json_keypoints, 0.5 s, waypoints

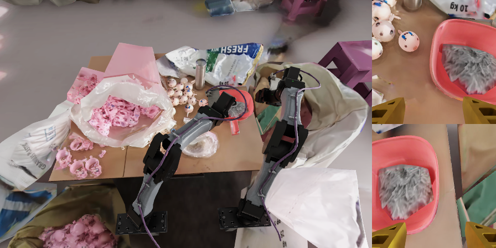R 491 -372 169, 51 16 -85, -10 -97 -24, 49. L 454 -134 164, 73 -14 -67, 2 -97 22, 49. Camera -119 24 936, 54 -2 -84, -5 -100 -1
{"right": {"points": [430.3, -390.4, 270.6, 494.9, -338.2, 177.3, 488.0, -405.0, 160.8]}, "left": {"points": [366.8, -118.1, 244.4, 455.2, -168.2, 171.8, 453.6, -100.5, 156.3]}}

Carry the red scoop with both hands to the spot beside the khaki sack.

{"right": {"points": [429.8, -390.2, 272.0, 494.7, -337.7, 179.0, 487.8, -405.4, 162.3]}, "left": {"points": [367.7, -119.4, 241.6, 455.9, -169.6, 168.6, 454.2, -101.0, 153.2]}}
